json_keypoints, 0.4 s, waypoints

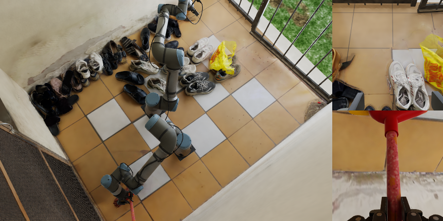R -564 -342 375, 14 -54 -83, 99 13 9, 20. L 711 618 539, 49 0 -87, 3 -100 2, 87. Camera -422 -577 2482, 20 29 -93, 82 -58 0
{"right": {"points": [-581.4, -277.5, 474.6, -583.7, -344.6, 373.2, -544.2, -339.4, 376.7]}, "left": {"points": [652.7, 618.2, 644.1, 712.9, 564.3, 540.4, 709.7, 671.8, 538.5]}}

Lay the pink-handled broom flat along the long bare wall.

{"right": {"points": [-580.4, -270.3, 490.1, -573.8, -336.4, 389.6, -554.0, -333.8, 391.2]}, "left": {"points": [652.4, 617.9, 644.0, 712.8, 564.2, 540.3, 709.5, 671.6, 538.4]}}
